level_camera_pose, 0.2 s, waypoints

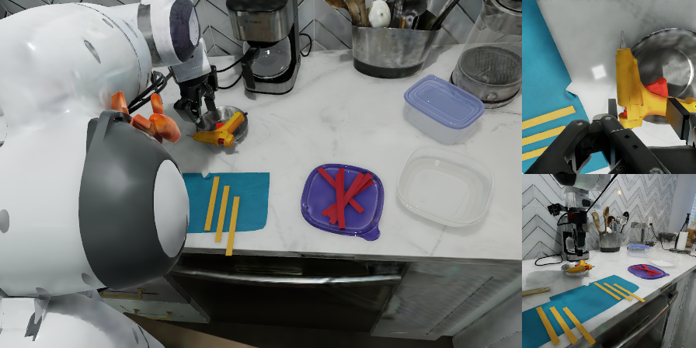R -201 589 590, 0 100 -1, 40 1 92, 50. Camera 702, -10 81 57, 99 12 0
R450647397500600499540501592050

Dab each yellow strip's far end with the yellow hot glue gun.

R441659398500600500532500595050
